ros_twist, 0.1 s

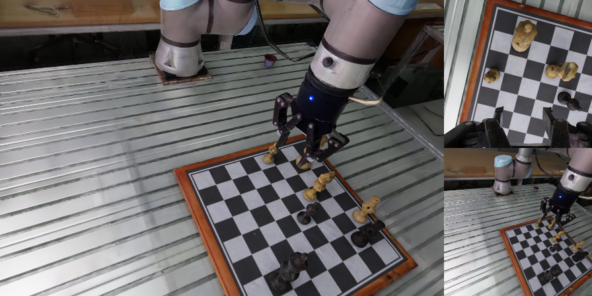R 504 43 135, 0 0 -100, 97 26 0, 52. Camera 722 -272 500, -55 39 -74, 42 89 16

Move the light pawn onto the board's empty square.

twist: {linear: {x: -0.069, y: 0.022, z: -0.024}, angular: {x: 0.01, y: 0.03, z: -0.10}}
gripper: {position: 0.052}
